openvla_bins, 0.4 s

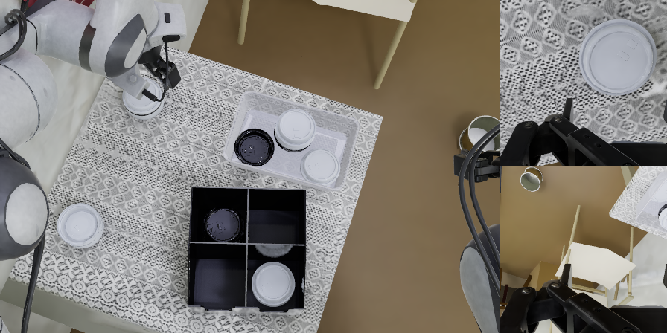R 345 -18 879, -2 -18 98, -100 9 -1, 88. L -202 -187 1275, 1 32 95, -80 -57 20, 87. Camera 1221, 0 -31 -95

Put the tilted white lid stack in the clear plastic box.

128 128 128 128 128 128 255 124 139 146 128 128 128 255
